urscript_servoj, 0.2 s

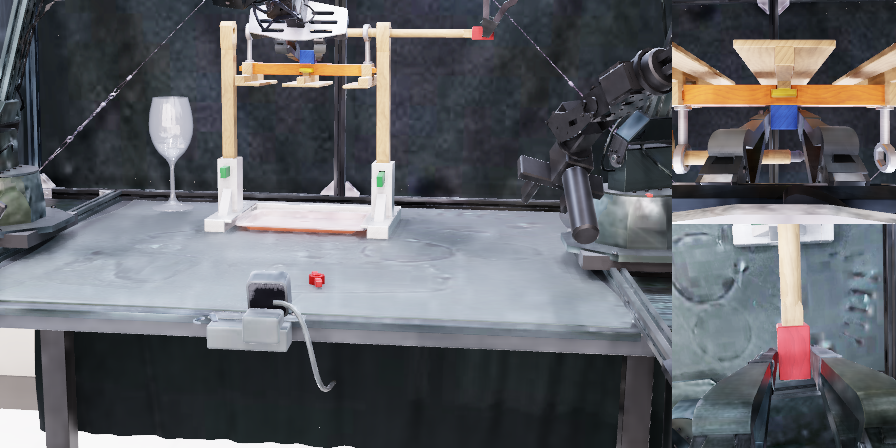R joints -56 -21 6 16 90 -50, 204 -255 326, 3 35 -94, 100 -6 1, 19. L joints 3 17 -8 -116 -84 84, 212 30 285, 89 -2 -45, 3 100 0, 24. Camera -1398 -212 321, 97 12 -19, 12 -99 1
servoj([-0.9838, -0.3731, 0.1128, 0.2875, 1.5793, -0.8783]) # right
rq_move(162) # right
servoj([0.0508, 0.2916, -0.1394, -2.0287, -1.4581, 1.4738]) # left
rq_move(139) # left

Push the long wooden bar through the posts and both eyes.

servoj([-0.9604, -0.3605, 0.0991, 0.2828, 1.5663, -0.8576]) # right
rq_move(255) # right
rq_move(255) # left
